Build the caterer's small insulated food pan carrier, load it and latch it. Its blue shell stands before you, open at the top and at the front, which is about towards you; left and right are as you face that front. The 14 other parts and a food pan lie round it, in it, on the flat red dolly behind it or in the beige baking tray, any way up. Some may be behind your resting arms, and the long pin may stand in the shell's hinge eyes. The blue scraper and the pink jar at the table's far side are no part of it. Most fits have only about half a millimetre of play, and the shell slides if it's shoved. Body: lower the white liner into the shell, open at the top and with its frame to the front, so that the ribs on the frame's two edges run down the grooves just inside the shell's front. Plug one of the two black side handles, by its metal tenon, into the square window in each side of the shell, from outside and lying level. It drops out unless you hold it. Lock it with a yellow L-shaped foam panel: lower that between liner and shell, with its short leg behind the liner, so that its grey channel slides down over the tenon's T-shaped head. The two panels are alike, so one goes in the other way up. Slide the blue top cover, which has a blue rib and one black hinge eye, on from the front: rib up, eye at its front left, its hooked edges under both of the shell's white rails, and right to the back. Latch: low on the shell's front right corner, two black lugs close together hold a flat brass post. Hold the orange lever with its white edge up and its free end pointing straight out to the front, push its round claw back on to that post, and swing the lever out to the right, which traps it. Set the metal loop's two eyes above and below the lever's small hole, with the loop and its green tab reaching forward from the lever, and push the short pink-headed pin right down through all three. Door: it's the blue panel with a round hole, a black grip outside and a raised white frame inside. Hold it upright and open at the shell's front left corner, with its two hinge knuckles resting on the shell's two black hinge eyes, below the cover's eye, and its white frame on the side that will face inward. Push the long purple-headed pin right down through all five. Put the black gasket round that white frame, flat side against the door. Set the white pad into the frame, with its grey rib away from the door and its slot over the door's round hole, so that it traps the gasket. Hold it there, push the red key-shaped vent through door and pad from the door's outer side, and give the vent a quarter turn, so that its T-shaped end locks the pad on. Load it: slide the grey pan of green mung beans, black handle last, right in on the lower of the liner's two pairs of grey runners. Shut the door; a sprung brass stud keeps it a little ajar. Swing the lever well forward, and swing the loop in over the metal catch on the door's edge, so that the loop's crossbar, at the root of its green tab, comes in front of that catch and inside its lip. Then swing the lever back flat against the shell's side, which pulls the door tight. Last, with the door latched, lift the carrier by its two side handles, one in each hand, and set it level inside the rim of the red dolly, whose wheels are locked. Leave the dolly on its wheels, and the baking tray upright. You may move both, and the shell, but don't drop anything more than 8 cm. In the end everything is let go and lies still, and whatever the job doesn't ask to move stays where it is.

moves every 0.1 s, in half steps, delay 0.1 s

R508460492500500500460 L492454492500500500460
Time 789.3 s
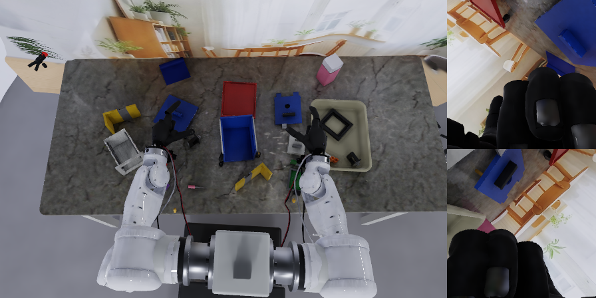C570 R571785375431518570428491432099e592756240 L464786378590513542458501591097e426756249

R515418485500500500460 L483408485500500500460
R523400477502498498469 L471394475502500504470
R523406471502498496484 L466406466500502508485
R528436463498494490494 L458440456497502512495
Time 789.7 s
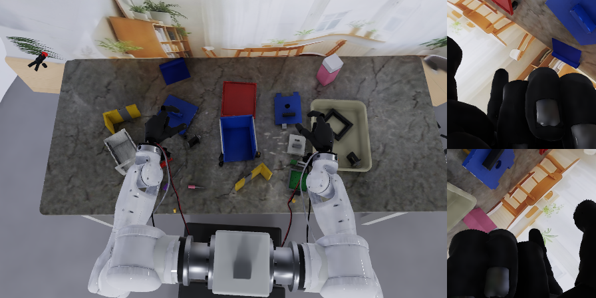C570 R574771372431519570428490431044e596753236 L460770375590515541458501591043e421753244

R532460456497492488500 L452464450497504518500
R536476454495492486500 L452482450495504518500
R536484450493490484500 L452486450495504518500
R539488446495488484500 L451488446493504520500
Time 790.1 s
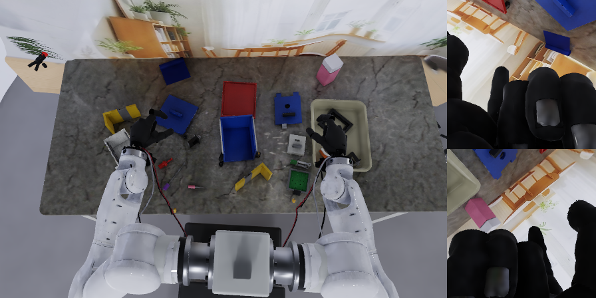C570 R580763363429527565432494427040e604746228 L451762365588526539460499592040e412745235

R539490444493488484500 L449490444493504520500
R528496465495494488500 L468492465497502512500
R526494465495494488500 L468494465497502514500
R532492452495490486500 L460490454495504518500
